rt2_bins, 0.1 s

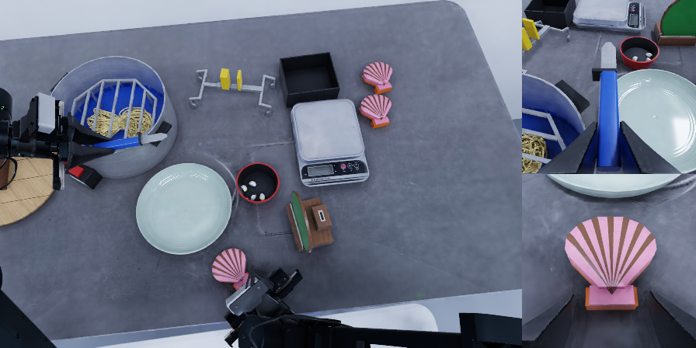R 155 13 15, 60 43 -67, 59 -81 1, 56. L 404 239 170, 10 -84 -53, -99 -12 1, 15. Camera 60 -22 763, 40 -2 -92, -10 -100 -2

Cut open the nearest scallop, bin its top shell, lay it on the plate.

0 128 128 128 128 128 128 103 128 128 128 128 128 128 255
